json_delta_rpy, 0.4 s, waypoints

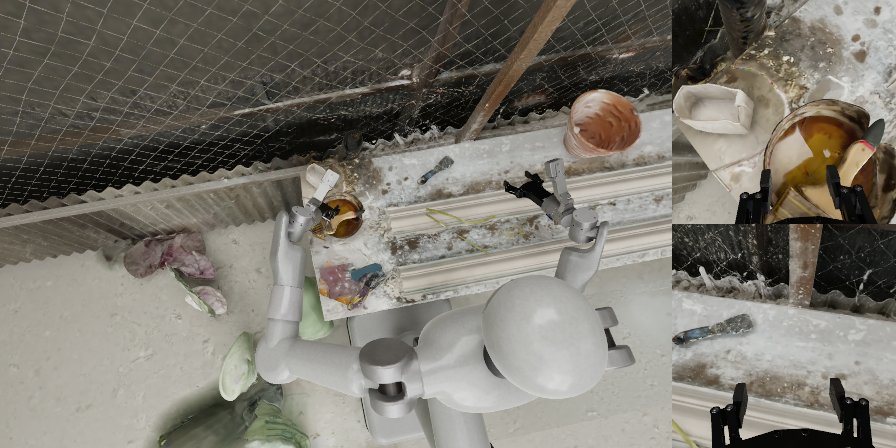R 465 -331 205, 80 19 -57, 24 -97 2, 71. L 509 267 135, 44 -40 -80, -65 -76 3, 48. Camera 98 322 1357, 27 -5 -96, -17 -99 1

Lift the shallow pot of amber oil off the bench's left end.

{"left": {"position": {"x": 20.2, "y": 17.2, "z": -11.3}, "rotation": {"roll": 1.8, "pitch": 4.8, "yaw": -9.3}, "grip": 0.55}}
